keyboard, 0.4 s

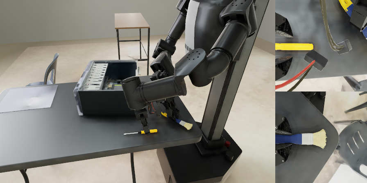R 210 682 767, 38 87 -32, -64 0 -77, 20. L 49 692 687, 26 97 3, 15 -1 -99, 41. Camera 709, 0 55 84, 100 0 0

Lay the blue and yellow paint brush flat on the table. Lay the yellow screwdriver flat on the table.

R> f7 s3 x20
